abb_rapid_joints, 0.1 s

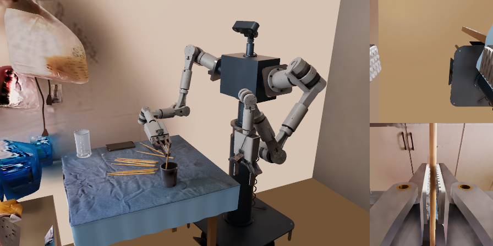R joints -63 112 106 -77 59 77 -77, 518 78 182, 17 92 -36, 98 -18 0, 5. L joints 43 93 -98 -108 -23 149 -29, 377 425 166, 0 -1 -100, 0 -100 1, 81. Camera 1167 1184 794, -53 -78 -34, -83 56 0
T_ROB_R: MoveAbsJ [-62.6,111.7,106.4,-76.5,59.0,77.3,-77.5], vmax, fine, tool0;
T_ROB_R: g_MoveTo 5.3;
T_ROB_L: MoveAbsJ [43.0,92.8,-98.4,-108.2,-22.6,149.1,-29.5], vmax, fine, tool0;
T_ROB_L: g_MoveTo 80.6;

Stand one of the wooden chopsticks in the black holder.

T_ROB_R: MoveAbsJ [-62.7,109.8,103.6,-76.6,61.1,75.7,-75.7], vmax, fine, tool0;
T_ROB_R: g_MoveTo 21.6;
